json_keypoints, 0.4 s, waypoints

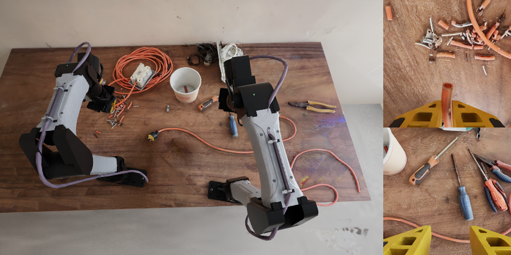R 277 -156 254, 45 -1 -89, 0 -100 1, 33. L 242 302 140, 6 3 -100, 99 -14 5, 7. Camera -46 -70 826, 35 5 -94, 16 -99 0
{"right": {"points": [222.1, -155.4, 360.6, 276.4, -129.8, 253.4, 276.6, -182.7, 253.9]}, "left": {"points": [234.9, 298.2, 260.0, 255.2, 300.0, 141.0, 228.7, 303.7, 139.5]}}

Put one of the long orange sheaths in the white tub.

{"right": {"points": [222.1, -155.5, 360.8, 276.5, -129.1, 253.7, 276.7, -183.2, 254.2]}, "left": {"points": [324.7, 160.4, 277.3, 346.9, 167.2, 159.2, 330.6, 178.6, 158.4]}}
